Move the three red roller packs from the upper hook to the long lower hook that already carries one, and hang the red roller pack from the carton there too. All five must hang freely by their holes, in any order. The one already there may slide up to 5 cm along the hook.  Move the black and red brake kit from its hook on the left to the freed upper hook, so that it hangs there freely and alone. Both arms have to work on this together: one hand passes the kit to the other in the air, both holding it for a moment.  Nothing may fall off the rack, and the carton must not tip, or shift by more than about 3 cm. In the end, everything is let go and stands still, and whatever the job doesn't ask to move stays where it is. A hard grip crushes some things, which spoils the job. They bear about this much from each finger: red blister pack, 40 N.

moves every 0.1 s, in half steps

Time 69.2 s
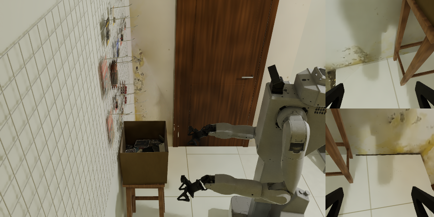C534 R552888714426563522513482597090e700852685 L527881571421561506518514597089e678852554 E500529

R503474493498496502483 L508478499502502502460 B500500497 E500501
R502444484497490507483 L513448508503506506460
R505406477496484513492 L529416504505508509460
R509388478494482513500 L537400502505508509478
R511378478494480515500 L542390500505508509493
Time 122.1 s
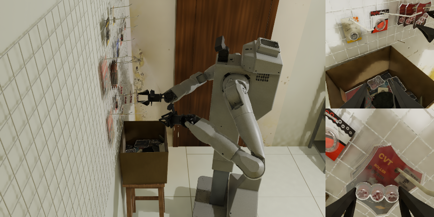C534 R457778699401495491497436577054e578796788 L498774631416528547550501587032e623788538 E500529

R487498497e498510482 L500496500
R486500501 L500496500
R487502499 L500496500
R485500497 L500496500
R485500497 L500496500
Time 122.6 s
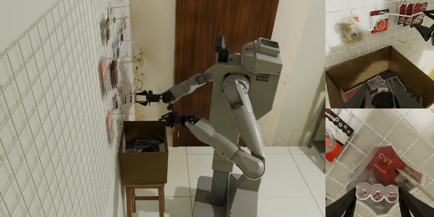C534 R453779699400495492497436577054e577797785 L498774631416528547550501587032e623788538 E500529

R487498497 L500496500
R491496498 L500496500
R498496498 L500496500
R500496498 L500496500
R500496498 L500496500
R500496498 L500496500
R500496498 L500496500
R500496498 L500496500
R500496498 L500496500
hold
R500496500 L500496500
R500496500 L500496500
hold
L500496500
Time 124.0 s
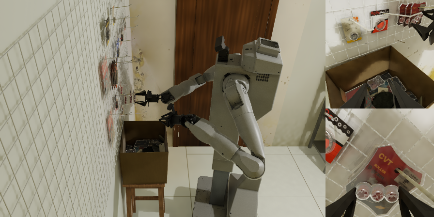C534 R452779699400495492497437577054e576797784 L498774631416528547550501587032e623788538 E500529

R500496500500500500519 L500496500
R500496500500500500519
R500496500500500500512 L500496500
L500496500
L500496500
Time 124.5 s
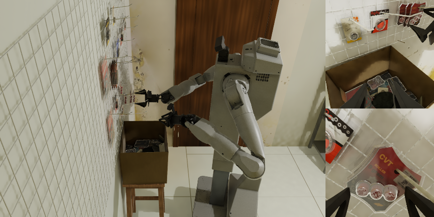C534 R452779699400495492497437577072e577797785 L498774631416528547550501587032e623788538 E500529

L500496500
hold
R525496501 L500496500
R549492500 L500496500
R571492497 L500496500
R577502506 L500496500
R577504508e558520514 L500496500
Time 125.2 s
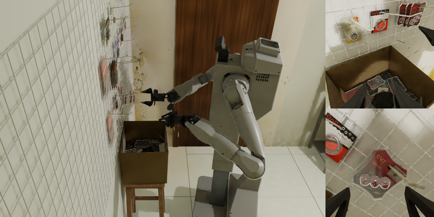C534 R464776698401493492498437577072e582799788 L498774631416528547550501587032e623788538 E500529

R548502506e542518503 L500496500
R546496494 L500496500
R552482487498502498500 L500496500
R566466482
R545444464494502499500 L500496500
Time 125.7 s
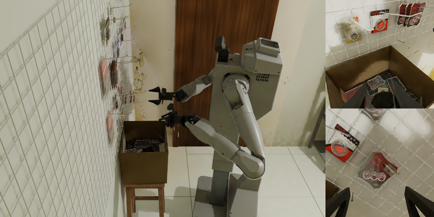C534 R478772696400494493499438578072e588803786 L498774631416528547550501587032e623788538 E500529

R521420446492502500500e474532428
R508396431488502503500e452534402
R506388423489502504500 L500496500
R483406422490500502500 L500496500
R456412426490500502500 L500496500
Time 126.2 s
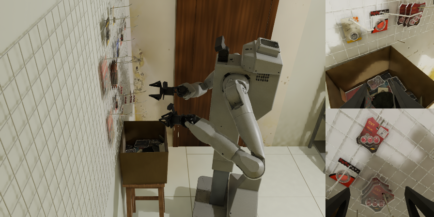C534 R477751681400492496501443582072e577808767 L498774631416528547550501587032e623788538 E500529

R434444451494502501500e434484422 L500496500
R430468468
R430488478 L500496500
R451496492 L500496500
R453496490 L500496500
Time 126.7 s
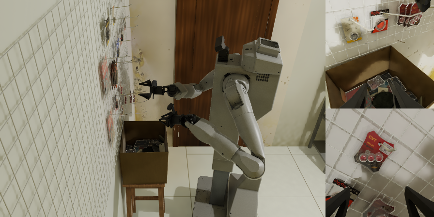C534 R462746675400492498503445583072e565804756 L498774631416528547550501587032e623788538 E500529

R448494485
R442496486
R451496490
R472496494
R478496494 L500496500
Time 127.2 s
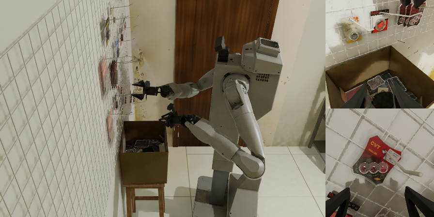C534 R451746672400491498503445583072e559800753 L498774631416528547550501587032e623788538 E500529

R477498497
R477494497
R479496498 L500496500
R484496499 L500496500
R485496499 L500496500
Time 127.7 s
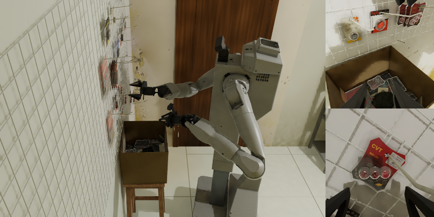C534 R446746672400491497503445583072e557799752 L498774631416528547550501587032e623788538 E500529

R485496499 L500496500
R485496497
R489496498 L500496500
R496496499e493486506 L500496500
R498496500e495488507 L500496500
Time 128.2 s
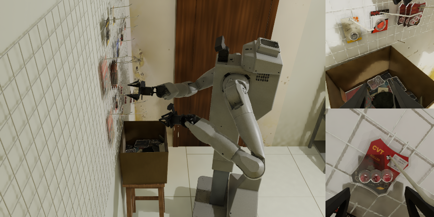C534 R444745671400492497502445584072e556798751 L498774631416528547550501587032e623788538 E500529

R499492504 L500496500
L500496500
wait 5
L500496500
L500496500
L500496500
L500496500
R484498499503498503500 L500496500
R471498500505496503500
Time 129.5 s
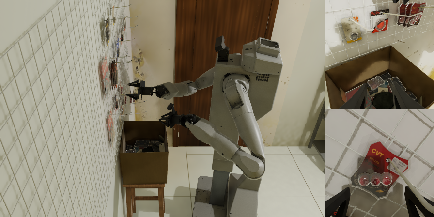C534 R442746671401491496502445583072e555796752 L498774631416528547550501587032e623788538 E500529

R470498502505496503500 L500496500
R476490503 L500496500
R480492502502498502500 L500496500
R483494497e488478509
R488492501
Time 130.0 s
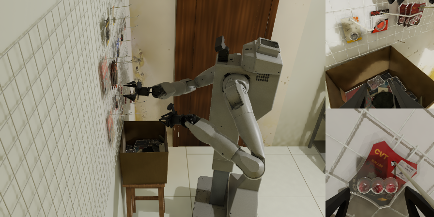C534 R437746671401490493500443582072e552793754 L498774631416528547550501587032e623788538 E500529

R488490501 L500496500
R486492501
R484494499 L500496500
R489492498
R495492497500498502495 L500496500
